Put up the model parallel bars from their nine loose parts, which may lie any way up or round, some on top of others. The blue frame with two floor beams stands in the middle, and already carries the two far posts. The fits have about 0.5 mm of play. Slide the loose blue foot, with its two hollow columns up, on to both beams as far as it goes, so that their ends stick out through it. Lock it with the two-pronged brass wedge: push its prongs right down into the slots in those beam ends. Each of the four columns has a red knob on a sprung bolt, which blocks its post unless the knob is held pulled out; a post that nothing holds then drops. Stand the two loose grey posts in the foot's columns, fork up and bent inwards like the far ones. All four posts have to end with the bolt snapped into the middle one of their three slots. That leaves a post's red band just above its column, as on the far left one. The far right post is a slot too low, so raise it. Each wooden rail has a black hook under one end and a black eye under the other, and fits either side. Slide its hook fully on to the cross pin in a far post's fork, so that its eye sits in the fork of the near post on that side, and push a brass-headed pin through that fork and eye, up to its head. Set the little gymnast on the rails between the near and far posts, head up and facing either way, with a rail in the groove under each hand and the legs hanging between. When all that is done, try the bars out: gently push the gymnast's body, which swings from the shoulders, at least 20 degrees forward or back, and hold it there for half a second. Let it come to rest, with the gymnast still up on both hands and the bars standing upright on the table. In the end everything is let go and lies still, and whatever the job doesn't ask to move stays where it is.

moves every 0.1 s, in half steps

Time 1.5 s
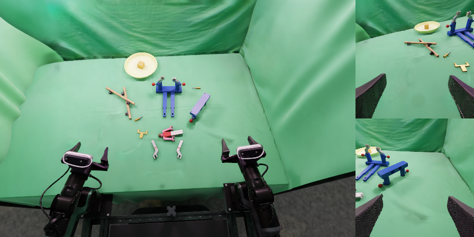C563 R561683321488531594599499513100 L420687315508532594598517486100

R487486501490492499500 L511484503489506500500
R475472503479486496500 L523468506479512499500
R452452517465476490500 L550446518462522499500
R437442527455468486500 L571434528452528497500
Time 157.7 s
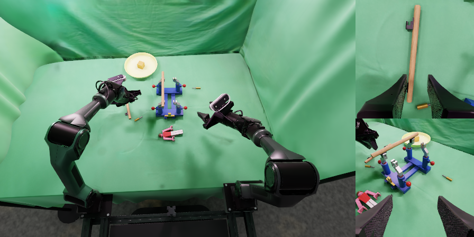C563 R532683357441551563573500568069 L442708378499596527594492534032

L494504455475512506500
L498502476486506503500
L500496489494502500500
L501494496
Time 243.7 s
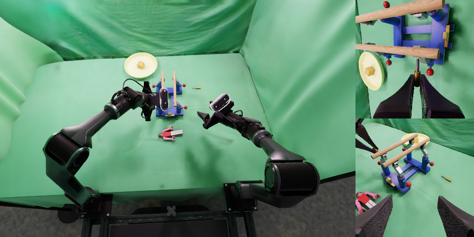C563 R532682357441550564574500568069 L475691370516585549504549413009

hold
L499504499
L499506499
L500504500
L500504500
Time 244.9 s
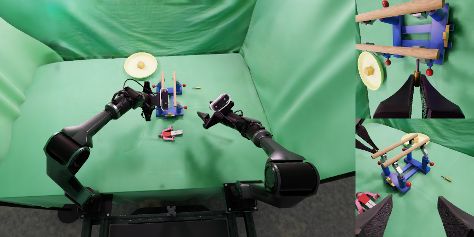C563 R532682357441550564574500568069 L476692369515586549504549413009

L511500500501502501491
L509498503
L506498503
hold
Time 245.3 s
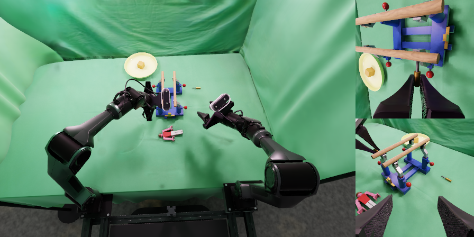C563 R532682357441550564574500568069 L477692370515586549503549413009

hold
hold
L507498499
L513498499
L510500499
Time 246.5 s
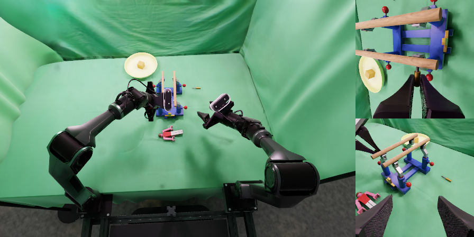C563 R532682357441550564574500568069 L479692370515586549503550413009

L511500500
L511500500
L513500501
L510500501
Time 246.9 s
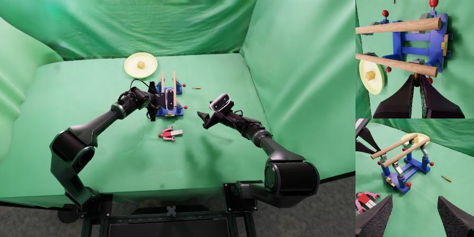C563 R532682357441550564574500568069 L481692370515586549503550413009

L506500500
hold
hold
hold
R504492516510504496500 L503500500499502499514
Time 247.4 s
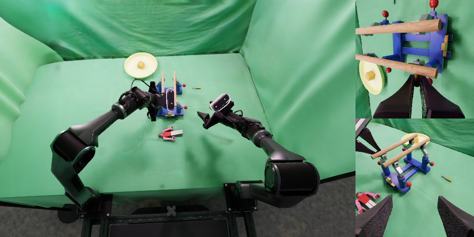C563 R532682357442550564574499567069 L481692370515586549503549413011

R510482530521508493500 L503500500499502499512
R527474552532518484465 L500500500500502500508
R541470566539528477465
R557484568532534467479 L497494494
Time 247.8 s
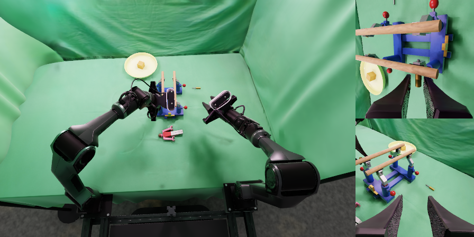C563 R536677365453541578579481558036 L481692370515586550502550413020

R567498566522536460500 L494484489
R565520559504534456500 L491468477
R563530556493530456500 L488450469
R540546551476518459500 L470454493508488494500
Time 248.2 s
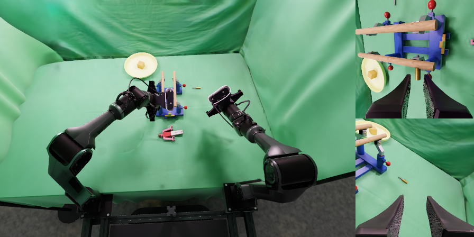C563 R546680374478547586581460543035 L480687368515585550502550413020

R520556548463508463500 L451466522515476490500
R482556558452492478500 L418470551527460481540
R454552570445478488500 L390466574535450476540
R443538581448468499500 L373454574542446463535
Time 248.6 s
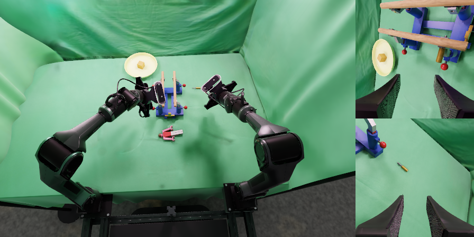C563 R544689385484570569574462556035 L468684375511577563526559423059

R440528584453464507500 L370444566545448454516
R465524581459468507500 L381446535542458443506
R485526575460472503500 L394450511539470435500
R499538564460472503500 L422468474526484428500
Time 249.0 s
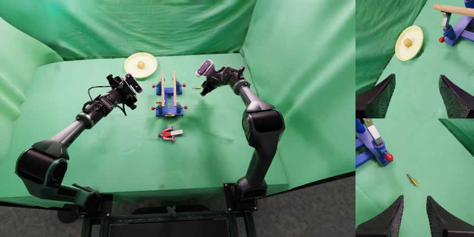C563 R537693399470583547563480575035 L447677380514558581562559448070

R503546554460472503500 L444482445515494425500
R503562537465474502500 L475504408494506424500
R499572524470478502500 L498524383478516422500
R493566513480486500500 L512534383470518434500
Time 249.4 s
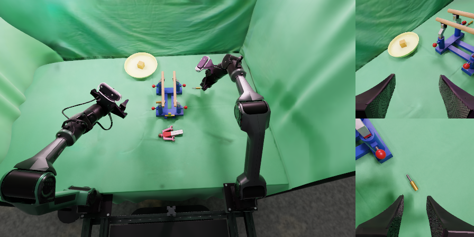C563 R536703406465590526552496585035 L442679367536549579580527447070

R490554507489492500500 L518532394467514445500
R494530506496496501500 L516522421474510461500
R496512504 L512516439480508472500
R496502504 L507510465489504486500
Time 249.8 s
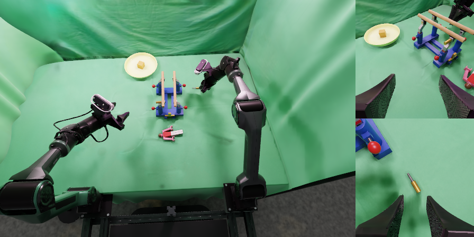C563 R535708406464591521551500586035 L444683355550550571581503441070

R496498504 L503504480494502492500
R496498504 L500500489
R497500503 L500500492
L500500492
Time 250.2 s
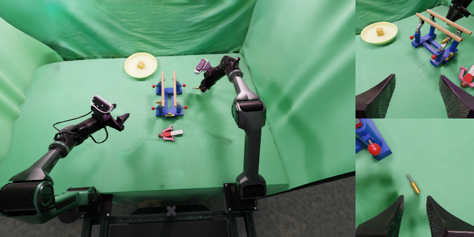C563 R535708406464591522550499586035 L445683354552550569580499441070

L500500492
L500500494
L499500496
hold
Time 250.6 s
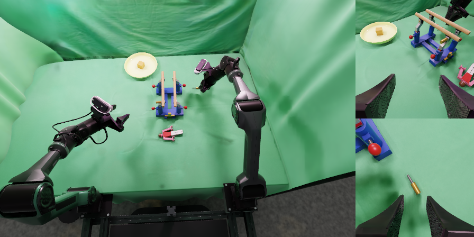C563 R535708406463591522550499587035 L445683353552550569580498440070

hold
hold
hold
R494516506
R490530510
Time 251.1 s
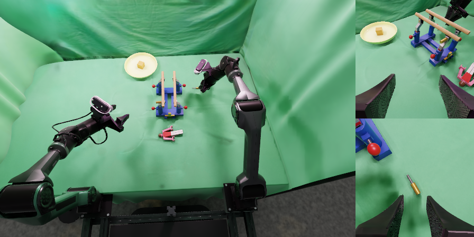C563 R535709406463591521550500587035 L444683353552550569580498440070

R487538510500498500500
R489528509
R489520511
R490516513
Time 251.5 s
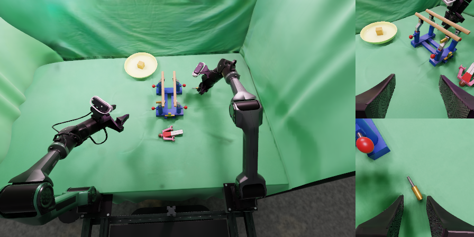C563 R533714407463591519549501587035 L444683353552550569580498440070

R490514513
R490514510
R492512509
R493512510
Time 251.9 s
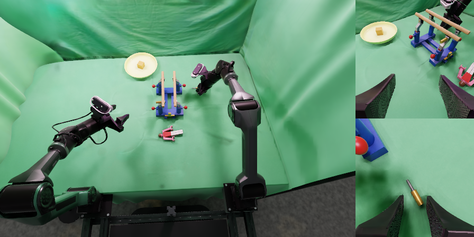C563 R532717407463591520549501587035 L444683353552550569580498440070

R493512510
R494512509
R496508507
R497504506
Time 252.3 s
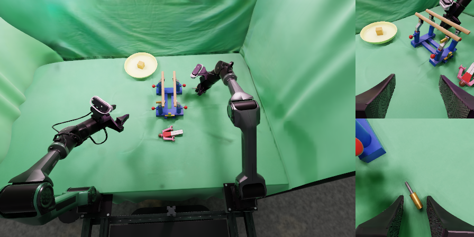C563 R531718408463591520549500587035 L444683353552550569580498440070

R497504506
R499504504
R499504504
R499504504
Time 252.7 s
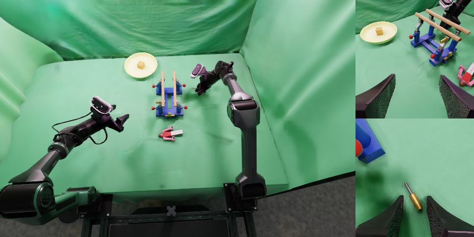C563 R531718408463591521549500587035 L444683353552550569580498440070

R499504501
R499504501
R500504500
hold
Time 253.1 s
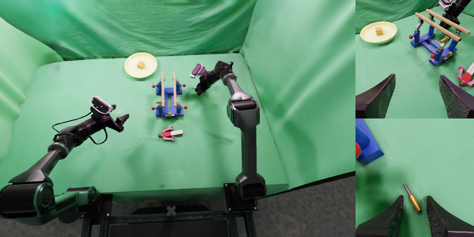C563 R531718409463590522549499587035 L444683353552550569580498440070

hold
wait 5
R501502499499500499466
R501502499499500499466
R501502499499500499481
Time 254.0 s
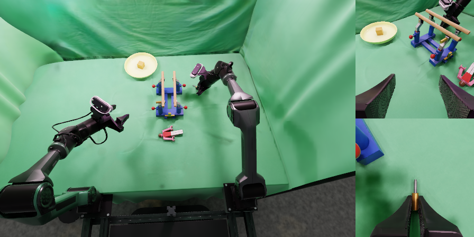C563 R531718409463590522549499587010 L444683353552550569580498440070

R500502497499500499491
R500502497499500499492
R501502499499500499492
hold
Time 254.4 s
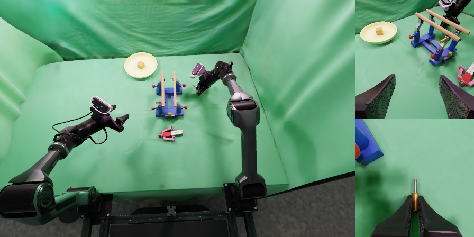C563 R531718409463590522549499587009 L444683353552550569580498440070

hold
hold
R501476499
R501452499501500501491
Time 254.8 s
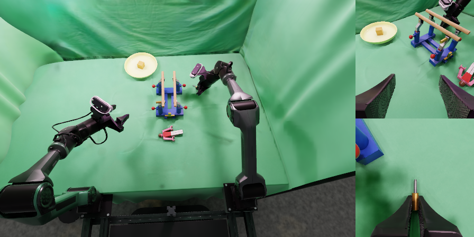C563 R531718409464591521549499587009 L444683353552550569580498440070

R501456501
R500458506
R500462508506500503491
R501464510507500501491
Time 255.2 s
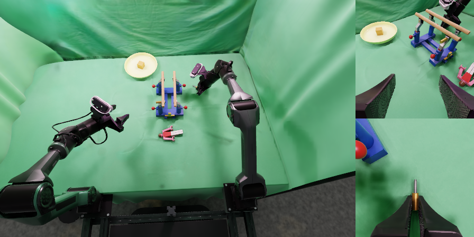C563 R531717408464591519549501587009 L444683353552550569580498440070

R501464510507500501491
R501466510507500501491
R501472510506502503491
R503482506
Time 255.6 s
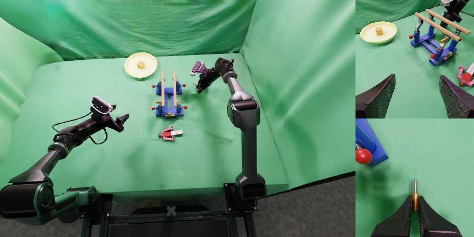C563 R531713409463591521548499587009 L444683353552550569580498440070

R503492503
hold
hold
hold
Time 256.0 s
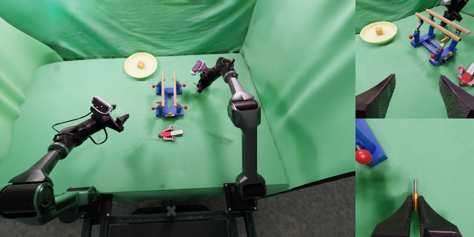C563 R531713409463590522549499587009 L444683353552550569580498440070

hold
hold
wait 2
R497478489504494499491
R493452479508488500491
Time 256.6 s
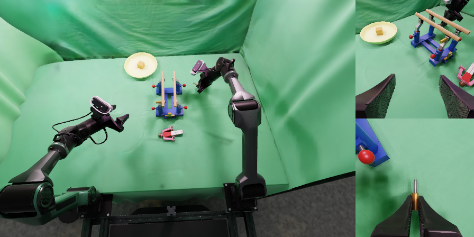C563 R531711408463590522548499587009 L444683353552550569580498440070

R469428455523472500491
R447412437535458501491
R434422418547452498491
R429434407551450494491
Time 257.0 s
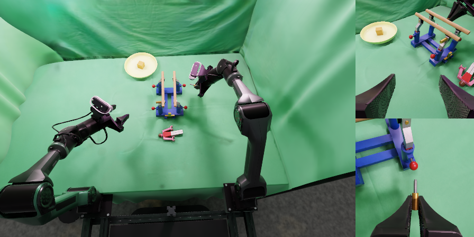C563 R525698396457586528530484594009 L444683353552550569580498440070

R438452394552452490491
R450464389552454484491
R461478400547462484491
R467488414539470483491
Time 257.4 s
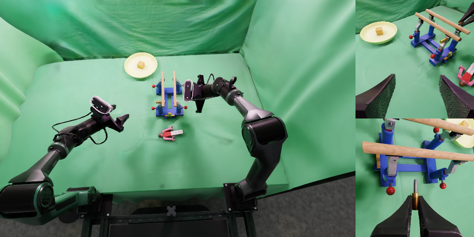C563 R517692378454581537506461592009 L444683353552550569580498440070

R469494446528482489491
R467496468518490493491
R477496489511494497491
R489498497507498499491
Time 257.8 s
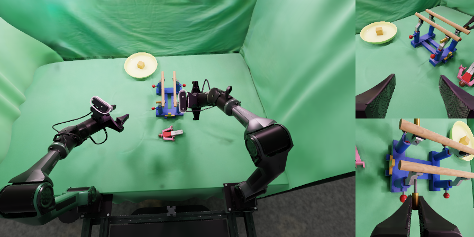C563 R512691370454578542497451587009 L444683353552550569580498440070

R497500503
R497500503
R496500501
R496500501
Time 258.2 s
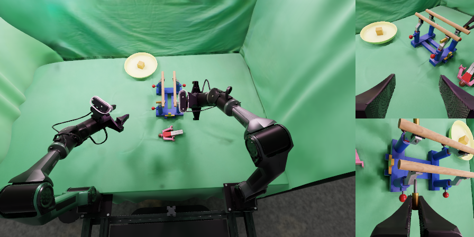C563 R512691370454578543497451587009 L444683353552550569580498440070

hold
hold
hold
hold
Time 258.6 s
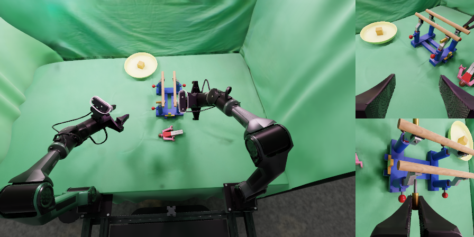C563 R512691370455578544497450586009 L444683353552550569580498440070

hold
R496500501501498499491
R493500504
R494500503
R497500506
R499500507
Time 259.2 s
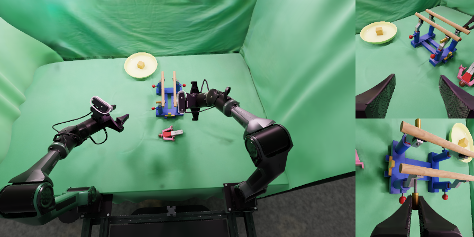C563 R511691370454578543495449586009 L444683353552550569580498440070

R499500507
R497500506
R497500506
R499500504
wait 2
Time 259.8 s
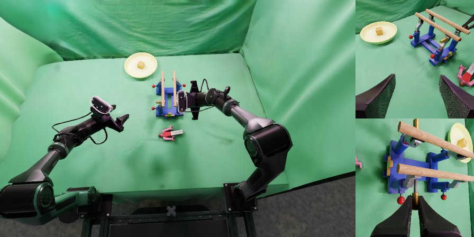C563 R511691371455578544495449586009 L444683353552550569580498440070

hold
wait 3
R497500500
R494500500499498501491
R493500501
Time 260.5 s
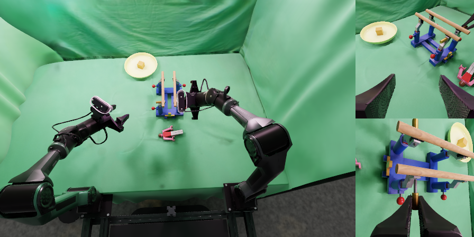C563 R511691371455578544496449586009 L444683353552550569580498440070

R490500499
R491502497
R494502494
R494502494
R496502496
R496500496
R494502494
R494502494
R496502496
R496502496
R496500496
R496500496
R496502496
R497500497
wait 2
R503500497
R508498494
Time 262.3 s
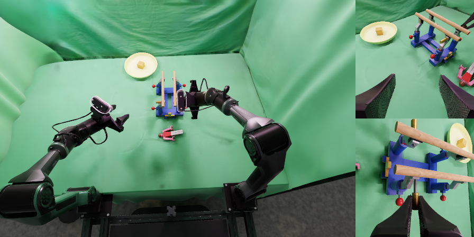C563 R510691372454577544496449586009 L444683353552550569580498440070

R511498494
R510498496
R510498496
R510498496
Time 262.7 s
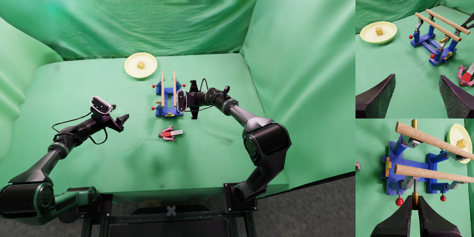C563 R510691371454577544496449586009 L444683353552550569580498440070

R510498496
R510498496
R510498499
R503498503
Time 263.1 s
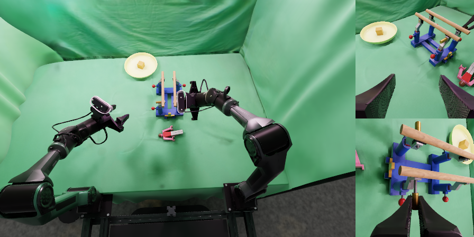C563 R510691370453578542495450587009 L444683353552550569580498440070

R494500503
R494500503
R496500504
R497500503
R499500504
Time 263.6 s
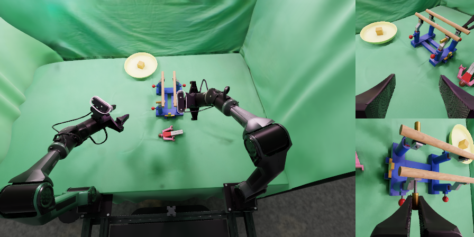C563 R510691370453578542496450587009 L444683353552550569580498440070

R499500504
R499500504
R499500504
hold
hold
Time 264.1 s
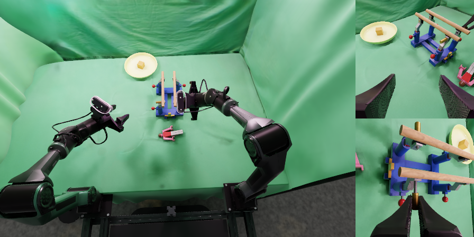C563 R510691370454578543495450586009 L444683353552550569580498440070

hold
R494500503
R487498504
R489498503
R494498503
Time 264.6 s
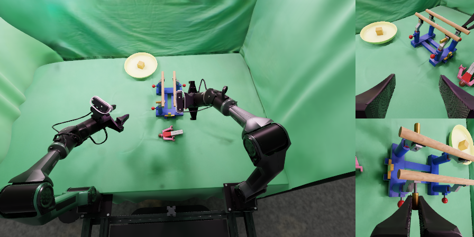C563 R509691370454578543495450586009 L444683353552550569580498440070

R496498501
R496498501
R494500500
R496500501
R496498501
R496498501
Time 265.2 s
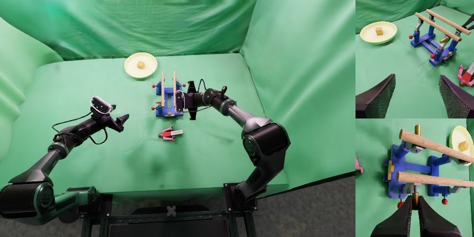C563 R508691370454578543494449586009 L444683353552550569580498440070

hold
R503500503
R503500503
R503500503
R504500501
hold
R496500501
R489502500
R490500501
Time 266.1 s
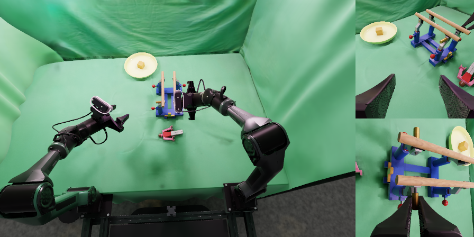C563 R507691370454578543496450586009 L444683353552550569580498440070

R489500500
R487500501
R490500501
R493500501
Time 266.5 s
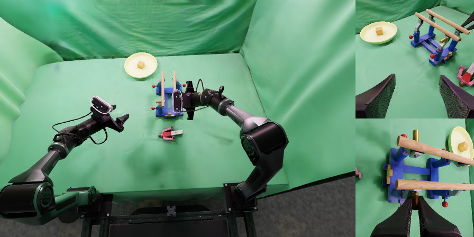C563 R506691371454578543496450586009 L444683353552550569580498440070

R493500499
R494500500
R496500499
R496502499
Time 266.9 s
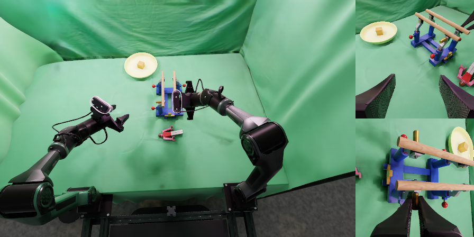C563 R506691371454578543496450586009 L444683353552550569580498440070

hold
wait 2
R496502499500500497491
R494502500500502497491
R494502500
